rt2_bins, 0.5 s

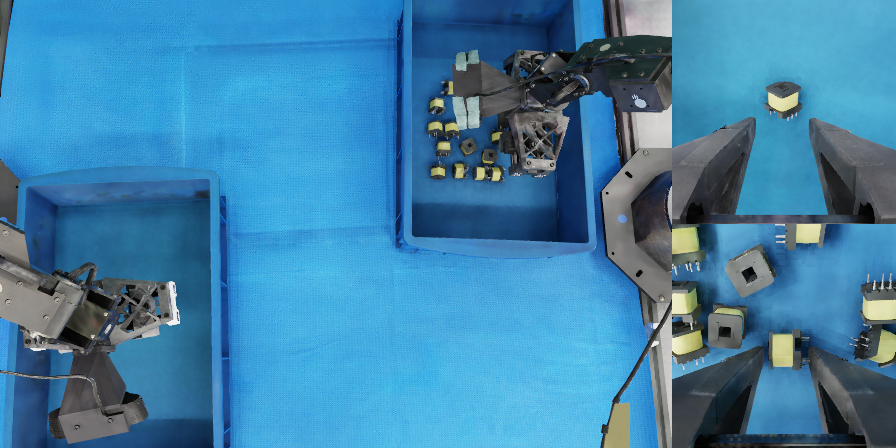R 126 -247 25, 0 14 -99, 100 -1 0, 24. L -122 227 61, 0 0 -100, -19 98 0, 29. Camera -163 9 802, 21 -4 -98, 0 -100 4

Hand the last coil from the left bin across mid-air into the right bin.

0 128 128 130 128 128 128 153 128 128 119 128 128 128 129
